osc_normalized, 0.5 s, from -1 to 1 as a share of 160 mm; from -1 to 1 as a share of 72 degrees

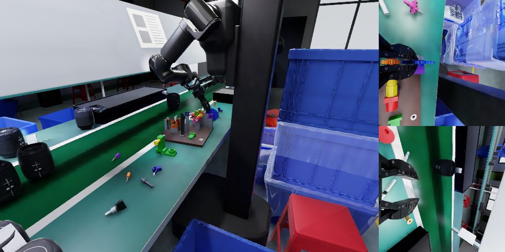R 201 -417 235, 73 -45 -52, -38 -89 24, 45. L 83 -147 139, -53 -7 -84, -11 99 -2, 8. Camera -341 1039 533, 40 -83 -38, -90 -43 0

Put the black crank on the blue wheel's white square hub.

[0.117, 0.078, -0.196, 0.137, -0.052, -0.145, 0.13, 0.000, 0.000, 0.000, 0.000, 0.000, 0.000, 1.00]
